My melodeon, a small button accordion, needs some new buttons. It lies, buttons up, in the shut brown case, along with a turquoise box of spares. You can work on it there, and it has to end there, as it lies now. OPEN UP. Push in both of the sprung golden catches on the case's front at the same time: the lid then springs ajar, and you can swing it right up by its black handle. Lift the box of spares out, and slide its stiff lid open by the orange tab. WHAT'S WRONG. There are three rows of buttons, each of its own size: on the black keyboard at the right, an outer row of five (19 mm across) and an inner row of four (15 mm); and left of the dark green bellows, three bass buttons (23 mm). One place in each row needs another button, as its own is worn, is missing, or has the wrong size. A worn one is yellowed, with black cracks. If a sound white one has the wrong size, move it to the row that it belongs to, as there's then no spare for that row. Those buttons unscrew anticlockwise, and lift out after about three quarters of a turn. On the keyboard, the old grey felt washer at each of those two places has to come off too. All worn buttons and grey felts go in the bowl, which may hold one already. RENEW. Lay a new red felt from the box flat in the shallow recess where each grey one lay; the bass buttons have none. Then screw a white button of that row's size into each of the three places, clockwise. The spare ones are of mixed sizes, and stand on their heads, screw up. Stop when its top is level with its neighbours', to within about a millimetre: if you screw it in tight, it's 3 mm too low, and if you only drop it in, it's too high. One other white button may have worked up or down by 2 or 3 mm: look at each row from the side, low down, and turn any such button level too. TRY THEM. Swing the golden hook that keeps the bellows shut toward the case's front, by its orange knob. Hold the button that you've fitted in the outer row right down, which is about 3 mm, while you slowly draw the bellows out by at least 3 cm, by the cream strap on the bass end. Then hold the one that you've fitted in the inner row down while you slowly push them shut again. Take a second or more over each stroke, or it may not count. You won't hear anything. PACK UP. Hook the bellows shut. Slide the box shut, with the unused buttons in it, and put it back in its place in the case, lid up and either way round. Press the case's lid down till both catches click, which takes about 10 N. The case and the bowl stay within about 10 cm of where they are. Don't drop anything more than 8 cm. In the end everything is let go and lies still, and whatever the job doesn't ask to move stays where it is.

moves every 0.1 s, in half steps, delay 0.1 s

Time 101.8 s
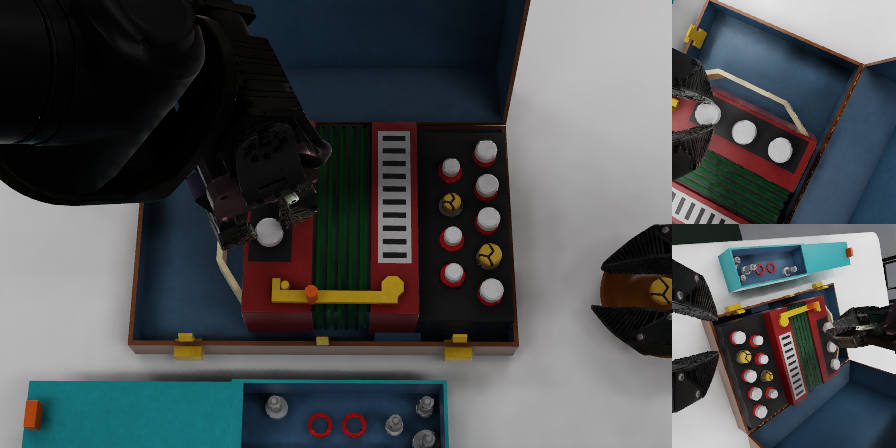C569 R544677305431568523532500595029e628592224 L482693322501600500595500531022e428573284

L496504501500564502490
L498502500500538500514
L498500500498510500514e514492502
L498502498498500500511e512492500
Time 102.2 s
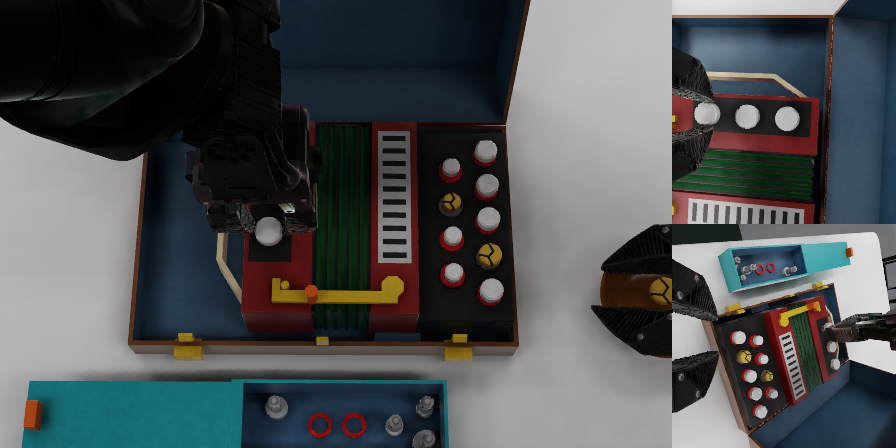C569 R544677305431568523532500595029e628592224 L482693322500600500600500503027e430573285

L498498500500500502505
hold
hold
hold
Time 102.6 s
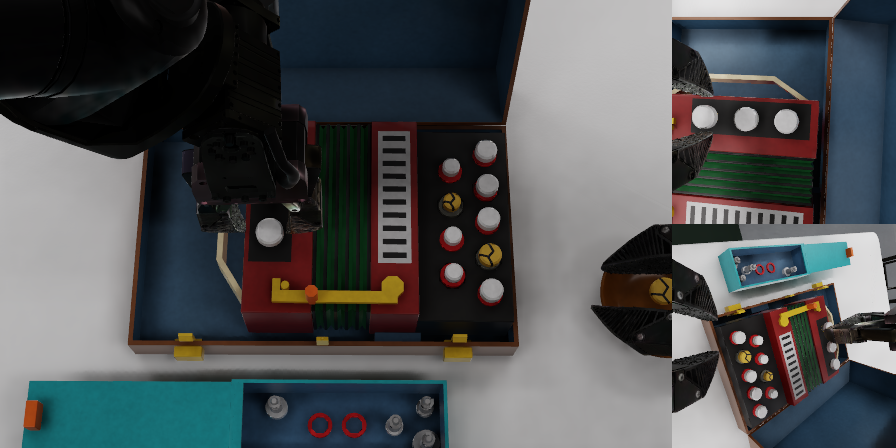C569 R544677305431568523532500595029e628592224 L482693322500600500600500504034e431572285

hold
L502490498
L502478498
L500472500
L498470502
L498482502e505480495
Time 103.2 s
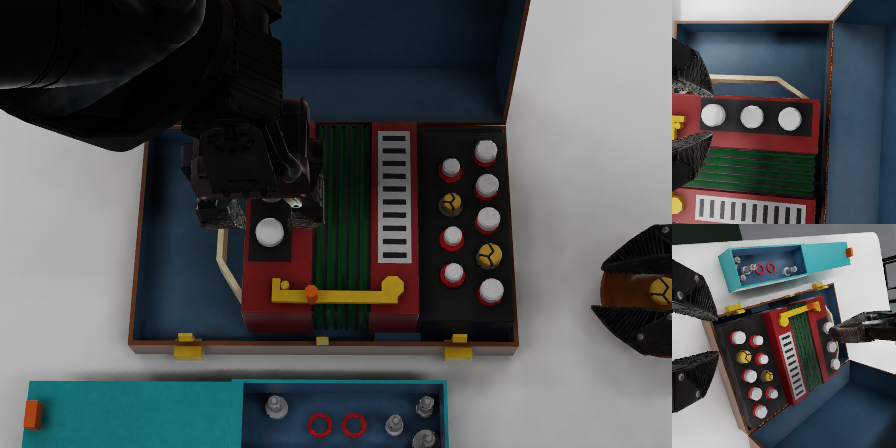C569 R544677305431568523532500595029e628592224 L482689321499600500600501503034e431570284

L500492502e508486497
hold
hold
hold
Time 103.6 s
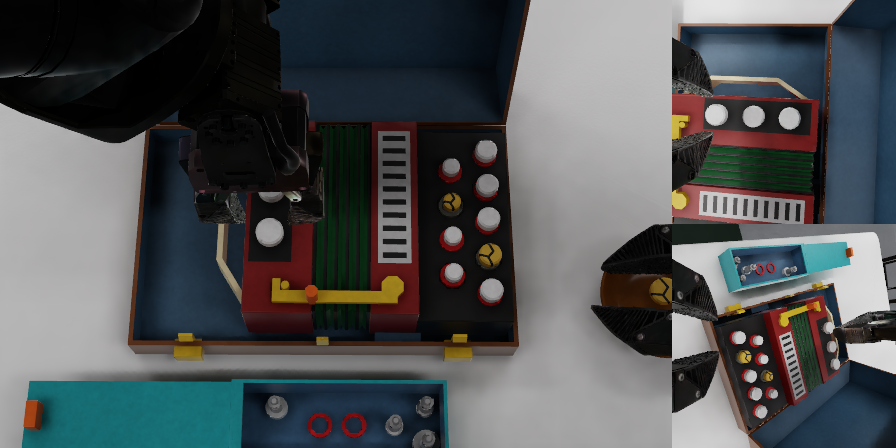C569 R544677305431568523532500595029e628592224 L482687322500600500600500503034e431567284

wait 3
L498500500500456500500
L498500500500412500500
L495502495500400500500
L499500494500402500500
L501498494500400500500e484524503
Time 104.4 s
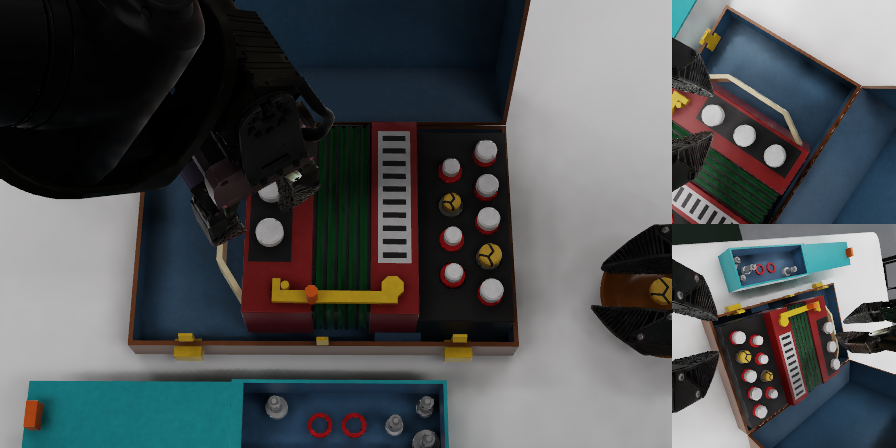C569 R544677305431568523532500595029e628592224 L482688322500600500580500560034e429567283

L503498495500400500500e489538508
L511502490499400496500
L511500494500400498500
L508500499500402498500
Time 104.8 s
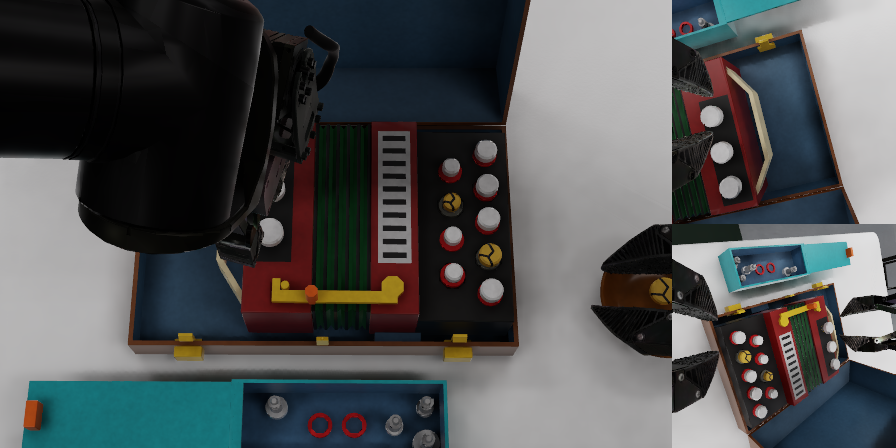C569 R544677305431568523532500595029e628592224 L481687321499600500507500600034e428575285

L510500500500404498500
L510502498499414496500
L508502501497424496500
L503502504498424498500
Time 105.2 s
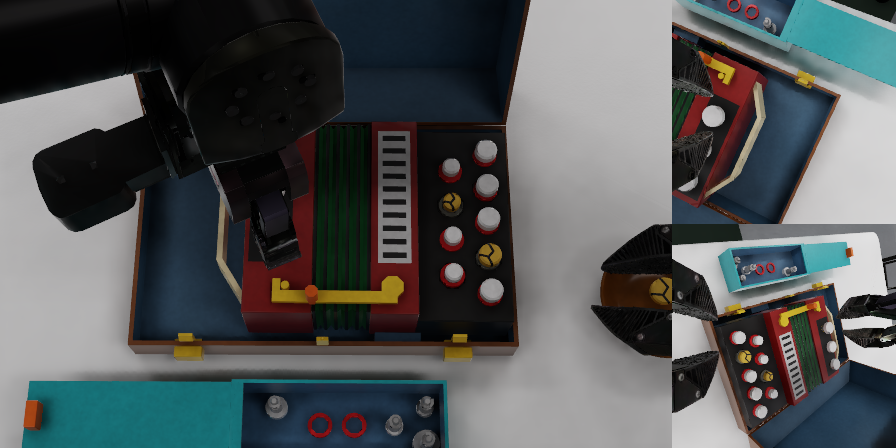C569 R544677305431568523532500595029e628592224 L482687320500600501454499589034e430585286

L499504506500418498500
L493504507500448500500e479502497
L483506505499480504500
L493500505
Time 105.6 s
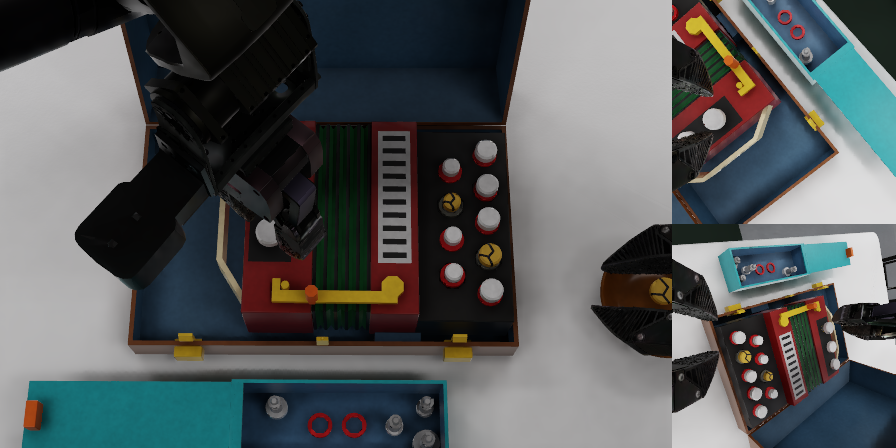C569 R544677305431568523532500595029e628592224 L482687321500600500422500562034e427589286

hold
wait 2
L498502502
hold
L498506502
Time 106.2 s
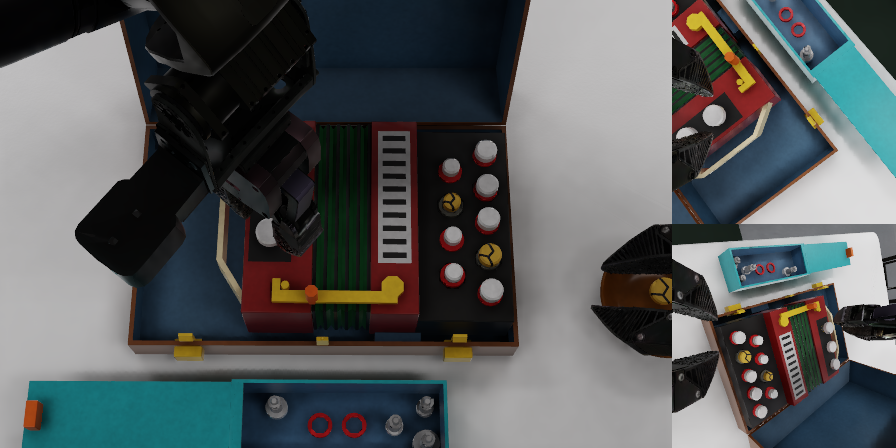C569 R544677305431568523532500595029e628592224 L482687321500600500422500562034e428589286

L498508502
L500514502
L500516502
L502510500
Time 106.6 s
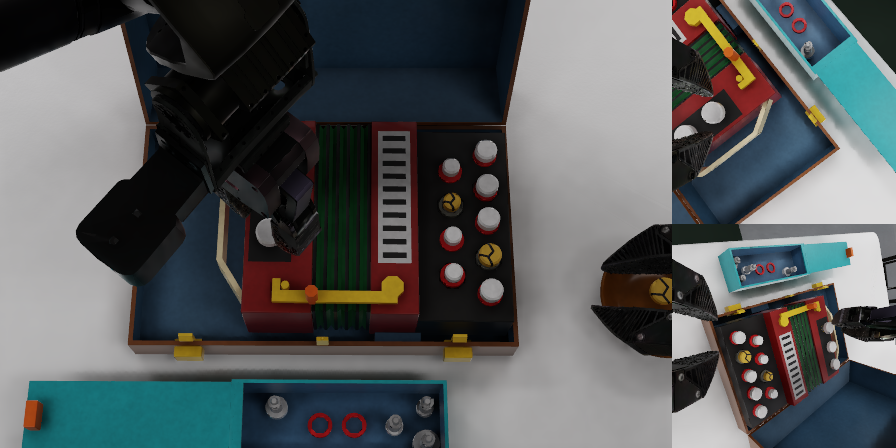C569 R544677305431568523532500595029e628592224 L482689322500600500422500562034e428590286

L502510500
L502514502
L502516500
L502512500
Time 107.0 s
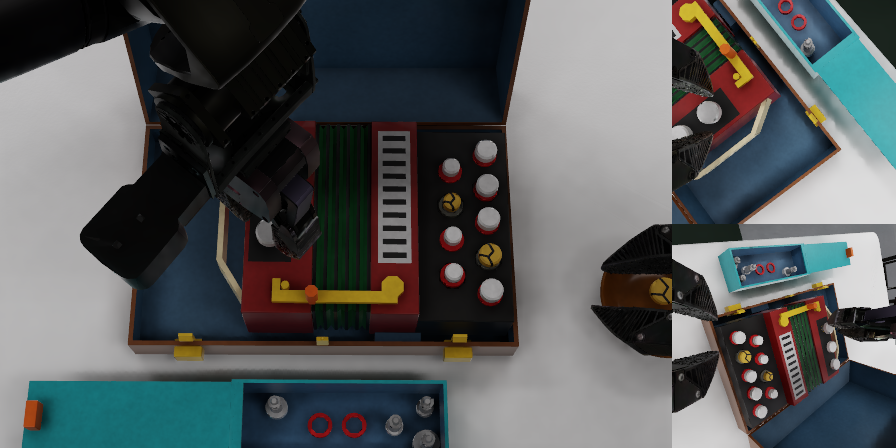C569 R544677305431568523532500595029e628592224 L482692322500600500422500562034e429591286

L502510500
L502506500500498498476
L502502500500498498476
L500500500500500500481
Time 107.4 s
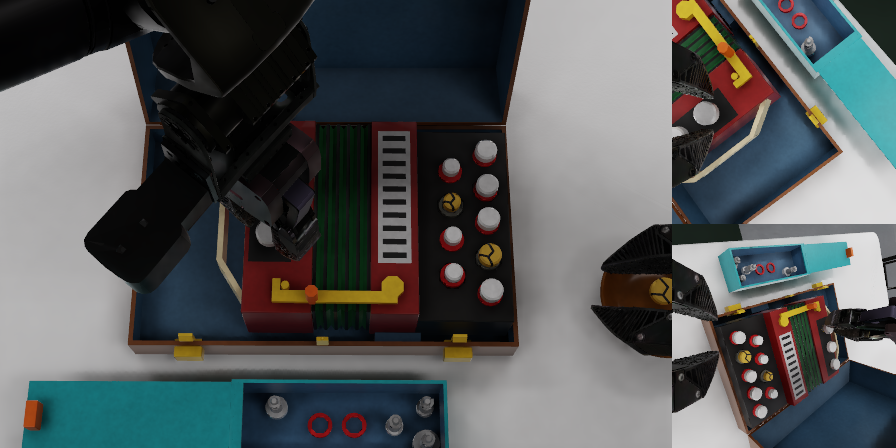C569 R544677305431568523532500595029e628592224 L482693322500600500422500562022e429592286

L500502500500500500489
L500502500500500500489
L500500500500500500489
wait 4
L500502500500518500490
L500502500500536500490
L502498500500542500490
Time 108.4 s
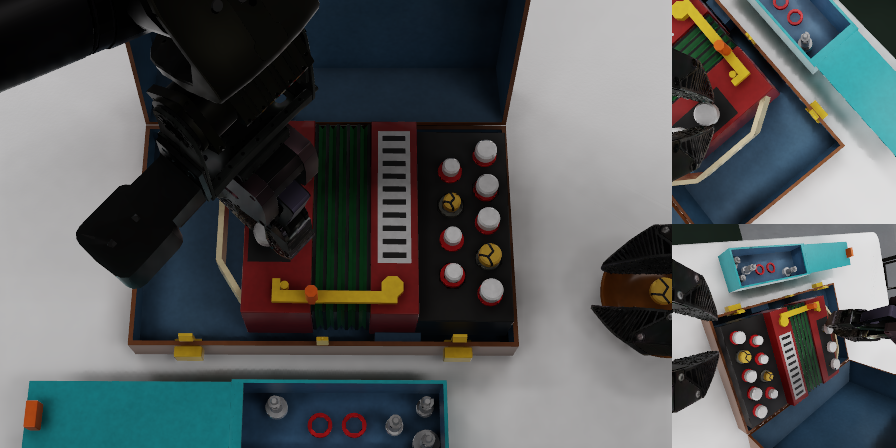C569 R544677305431568523532500595029e628592224 L482693322500600500430500572022e430592286

L502498500500542500490
L502496500502544500490
L504496499502546500490e502464502
L502498498500550500490e500458502
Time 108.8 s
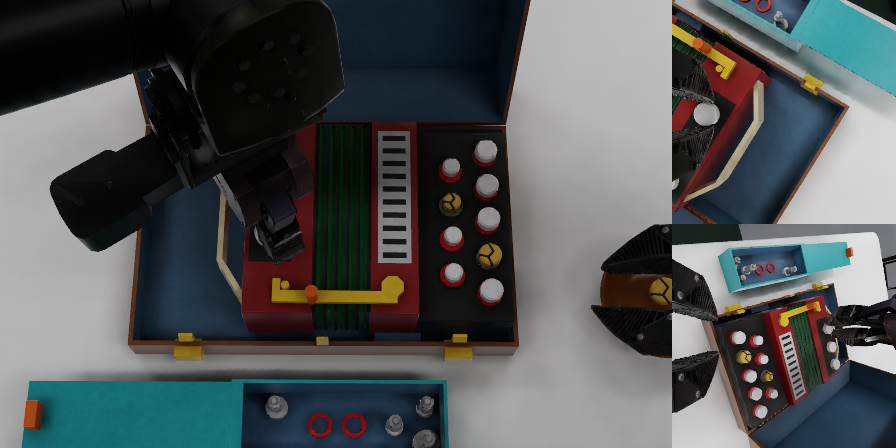C569 R544677305431568523532500595029e628592224 L482693322501600500452501588022e431590286

L500498500502556502490
L500498498502560502490
L500498498500562500490
L500498498500566500490
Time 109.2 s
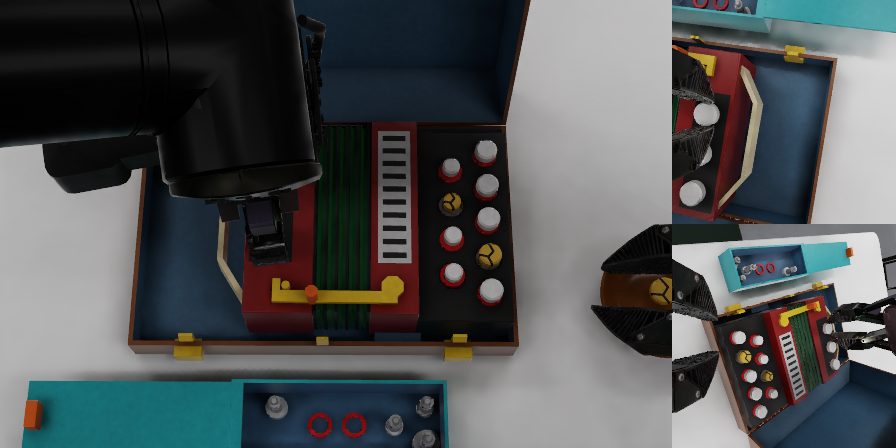C569 R544677305431568523532500595029e628592224 L482694322500600500491500600022e431582286

L502498498502570500490
L502498498500574500490
L500498498500576500490
L500498498500576500490e479492495
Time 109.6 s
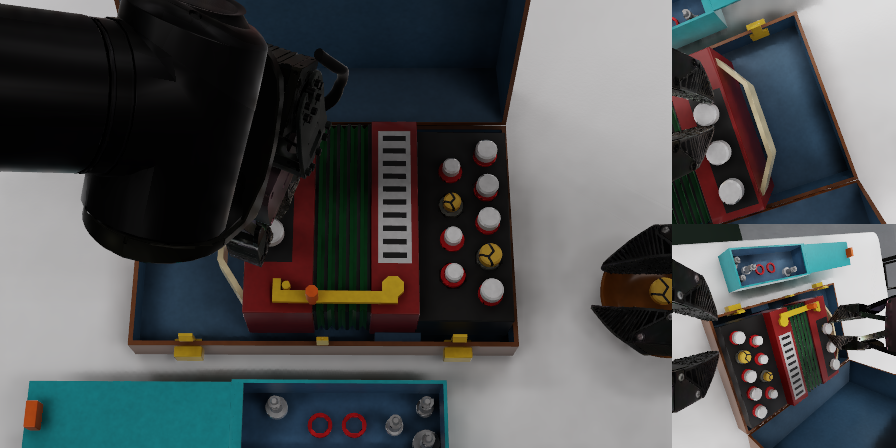C569 R544677305431568523532500595029e628592224 L482694322500600500548500588022e428576285

L500498498500572500490e477500496
L500500498500566498490
L500500498500564498490
L500500498498564500490
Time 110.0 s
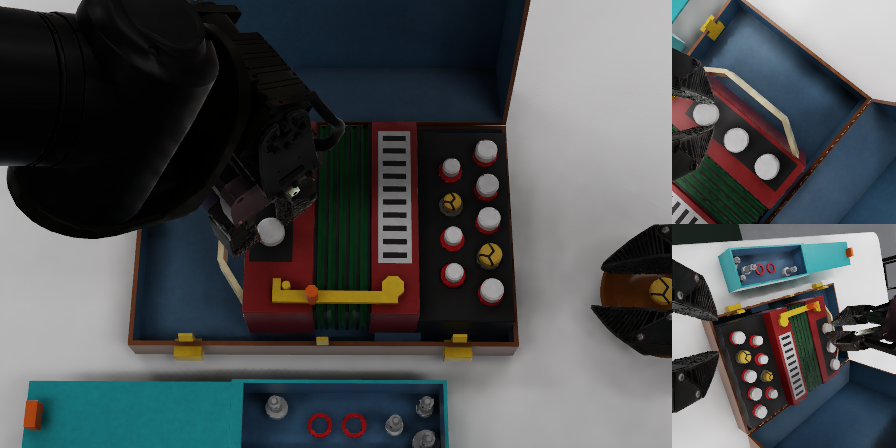C569 R544677305431568523532500595029e628592224 L482693322500600500582500558022e426575284

L500500498498562500490
L500500498500564500490
L500502498500566500490
L500502498498536500514e531488503
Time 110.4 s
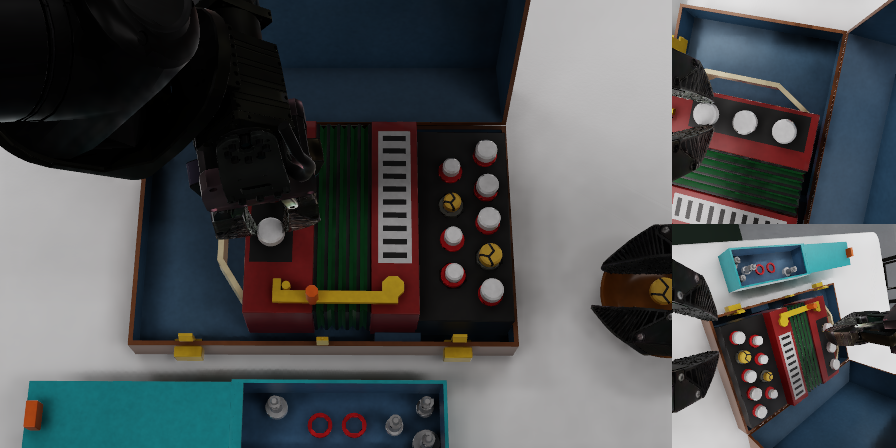C569 R544677305431568523532500595029e628592224 L482693322500600500600500507022e428574285

L500502498498508500514e520488501
L498498500500500502511
L498498502502500502505
hold
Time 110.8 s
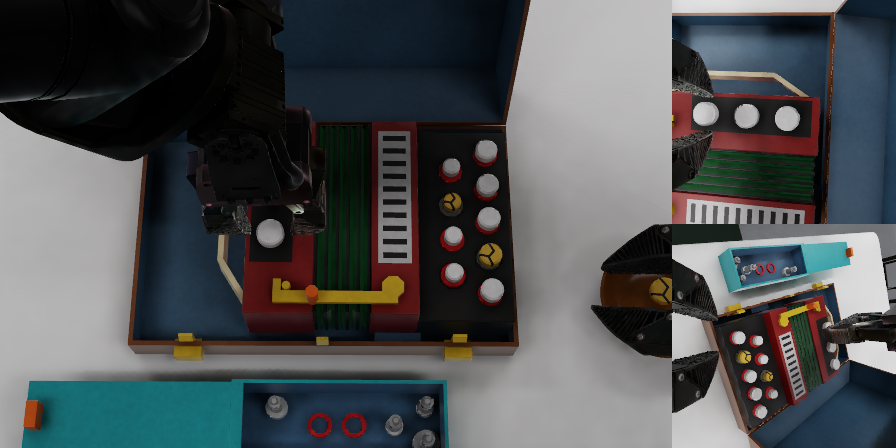C569 R544677305431568523532500595029e628592224 L483694322500600500600500504034e431573285

hold
hold
hold
L500488500
L500478500
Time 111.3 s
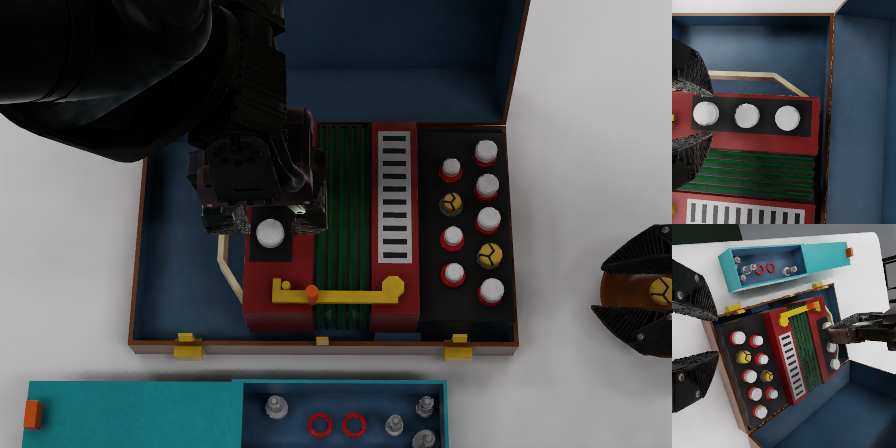C569 R544677305431568523532500595029e628592224 L483693322500600500600500503035e431573285

L500470500
L500470500
L500482500e508478497
L500492500e512486498
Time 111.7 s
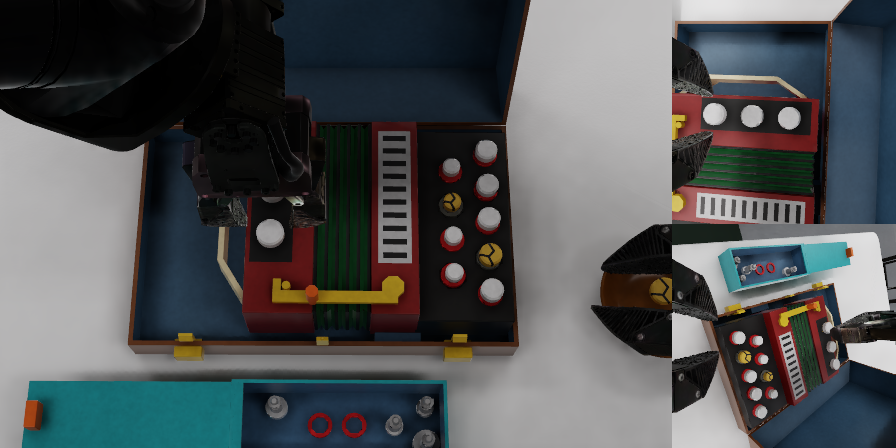C569 R544677305431568523532500595029e628592224 L483688322500600500600500503035e430570284

hold
hold
hold
hold
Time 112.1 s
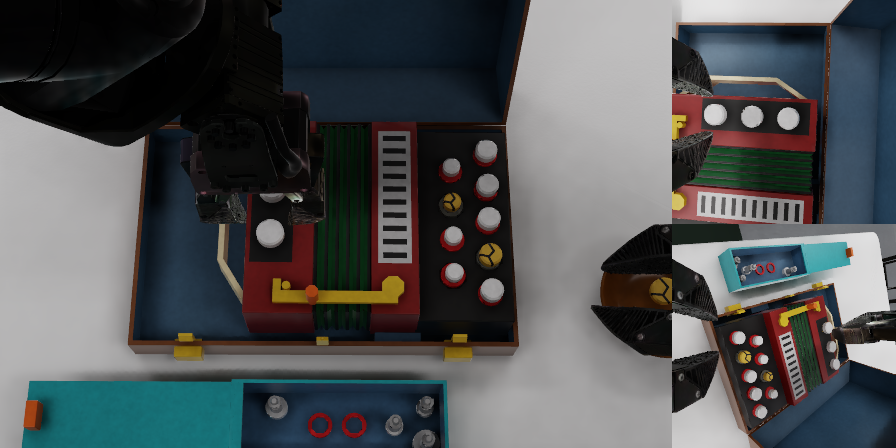C569 R544677305431568523532500595029e627592227 L482688322500600500600500503035e431568284

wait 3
R483502519492504487494 L500500500500456500500
R466506538484506474494 L500500500500412500500
R443494552485504470495 L495502497498400500500
R448500553487506468500 L499500494500400500500
R450504555487508468500 L499500496500398500500e484524503
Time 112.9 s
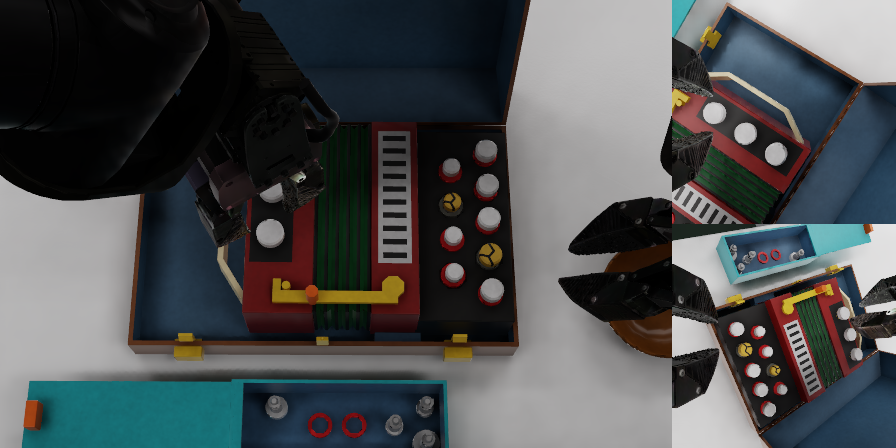C569 R539680311446582518538505592024e621593241 L482688322500600500580500560035e429568283

R452506556487508468500 L501500494500400500500e489538508
R454512556486508466500 L507502493500398498500
R454516556486510466500 L509500492500398498500
R459518547487510472500 L508500499500402498500
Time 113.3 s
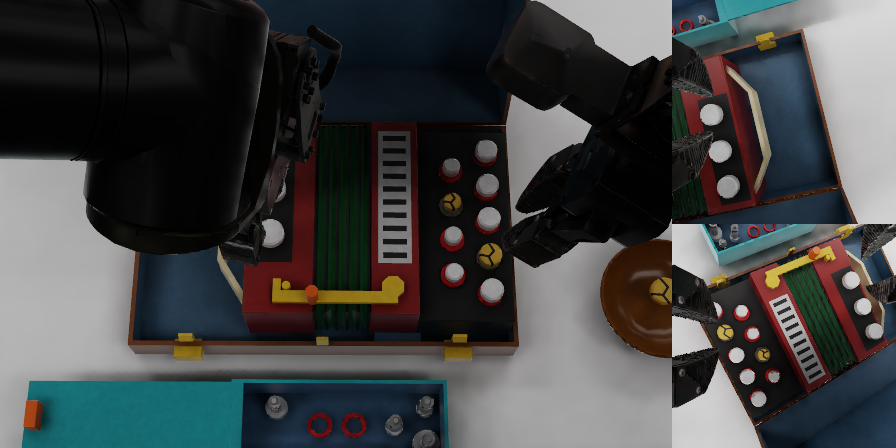C569 R529684322472596509546505589024e600594267 L481688321499600501506499600035e429576285

R468518542490508475500 L508500499497404496500
R480516529493506481500 L508500499497414496500
R487512518496504486500 L506502501497424496500
R496510511496504490500 L502502502498424498500
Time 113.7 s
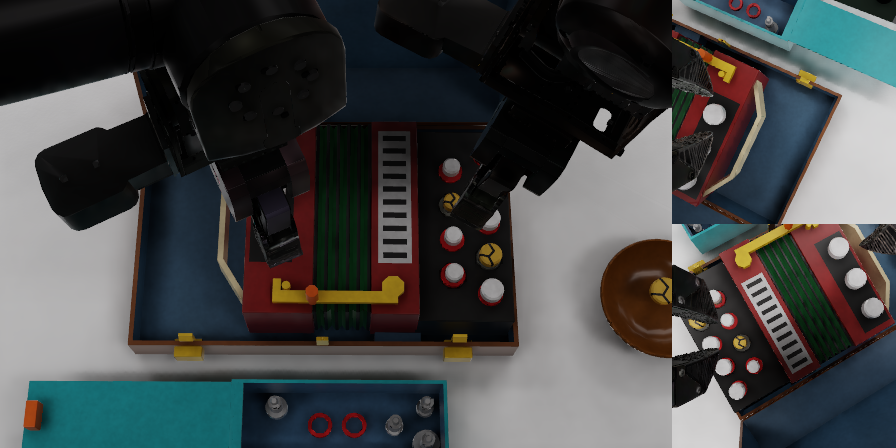C569 R524687328485599505550504587024e583594278 L482687321500600501453499588035e430587286

R495510509497504492500 L496504503500418498500e477510496
R497516509496504490500e456484515 L491504506500402500500e450502490
R495520509496504486500e444482517 L479504507499388504500
R500518514498504486500 L480506499497382505500
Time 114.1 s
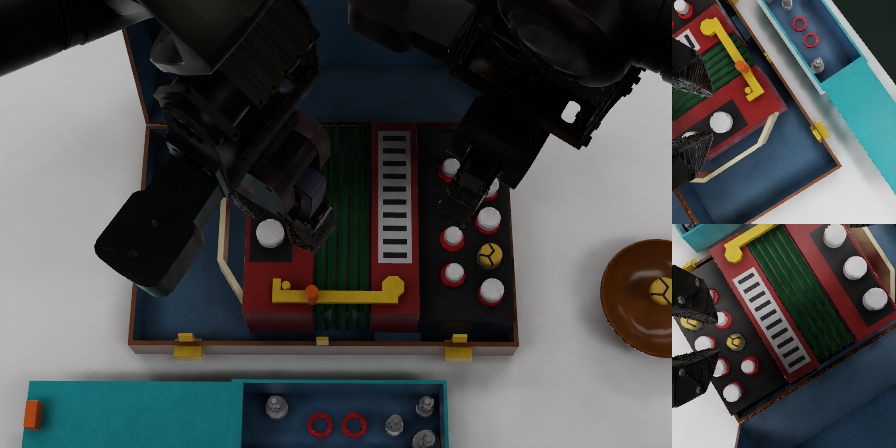C569 R522690329492600502552502585024e574593281 L484687322502600502407501537035e423591284

R497516509498504488500 L486508490496390503500
R499514506496502490500 L496506486496394501500
R497512505497502492500e461490506 L502502489498402498500
R501506504 L502502489500436498500e480530487
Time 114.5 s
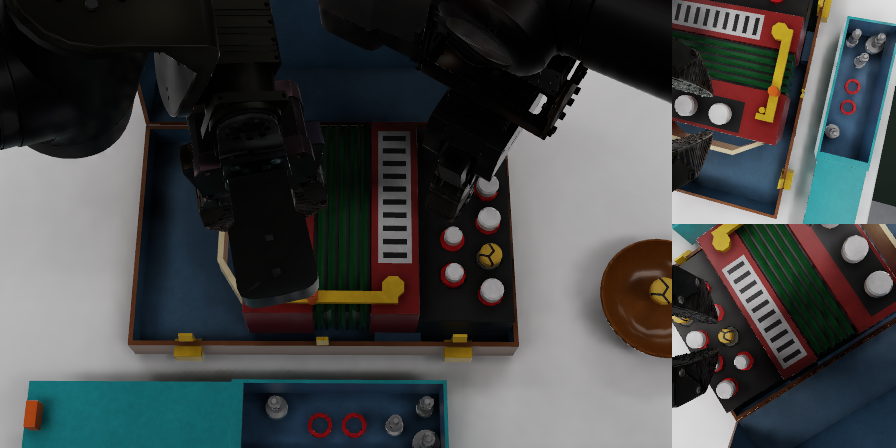C569 R521693330498600499554502584024e565592283 L482688323500600501407500462035e413595281

R505500507 L502502489500432498500e490534489
R503500504 L503502495500414498500
L505502491498440498500
L507502491498438498500
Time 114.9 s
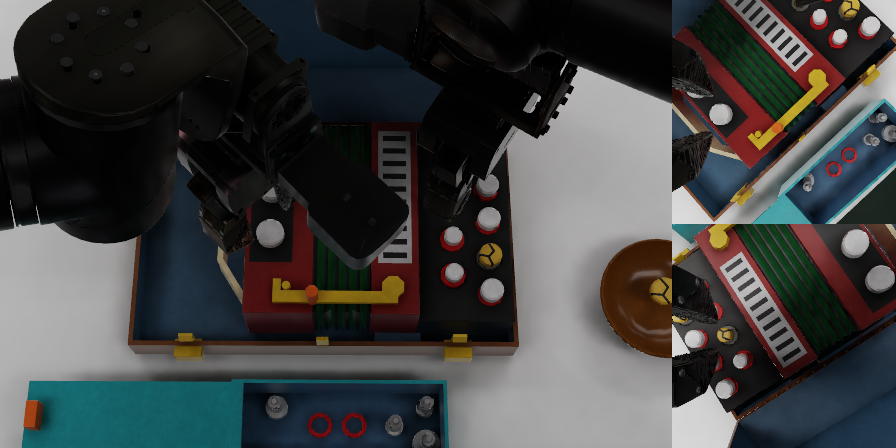C569 R521693331500600500555500584024e563591283 L482688322500600501433500426035e412600279

Re494484501 L502500498500410500500
Re494482501 L490490487502434488506
R507498505 L474478480504466475506
L452476481506476473505
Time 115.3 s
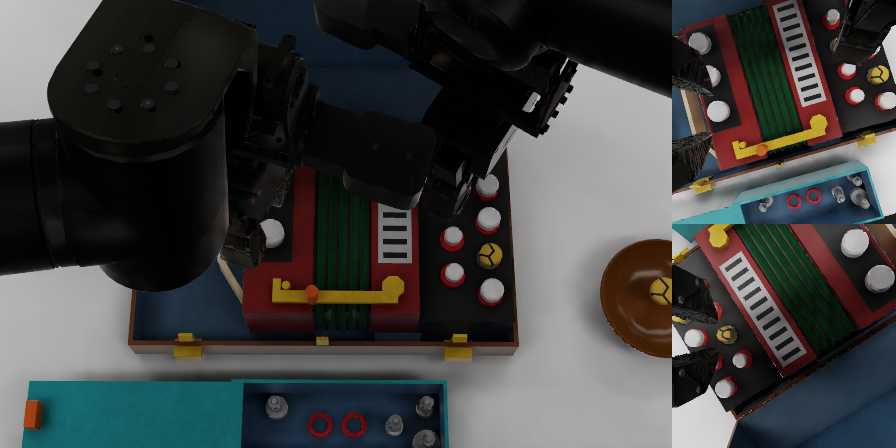C569 R522693331500600500554500584024e563589284 L479686320507600503475504403038e409606276

R497502496 L454480479506478473500
L452484477503480471500
L448486478503480471500
L448488480503478469500
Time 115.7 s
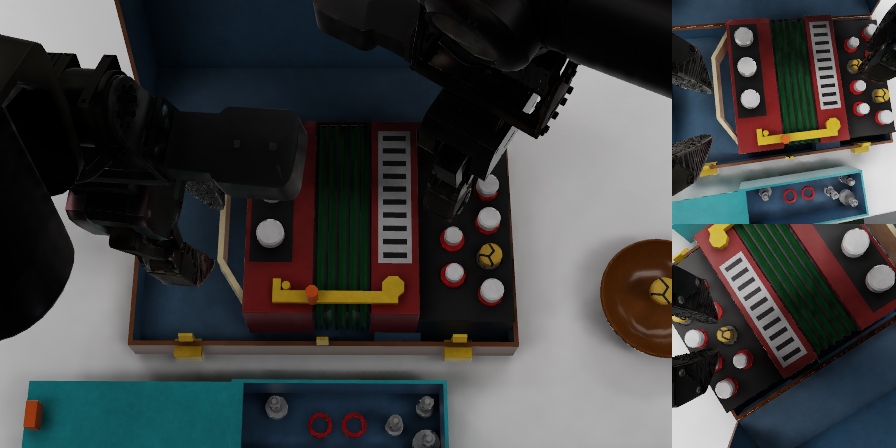C569 R521693331500600500555500584024e563589284 L471682317524597508490511401040e393609264

L448488478501478469500
L442490479500478472500
Re496488501 L442490481500480472500
Re496486501 L440492481500480472500
